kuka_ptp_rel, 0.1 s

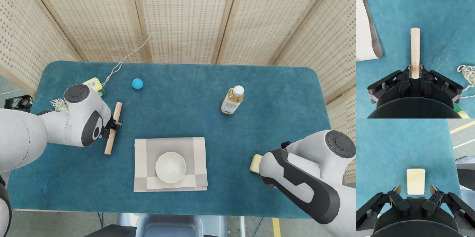R joints -14 3 -4 -153 0 155 45, 399 -377 95, 0 0 -100, -96 30 0, 85. L joints 14 21 -8 -138 8 159 134, 494 292 35, 0 0 -100, 1 100 0, 23. Camera 256 -20 862, 36 3 -93, 10 -99 0

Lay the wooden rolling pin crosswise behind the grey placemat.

R: GRIP(84.9)
L: PTP_REL {A1 0.07, A2 -1.36, A3 -0.16, A4 -0.10, A5 -0.68, A6 -1.25, A7 0.45}
L: GRIP(0.3)
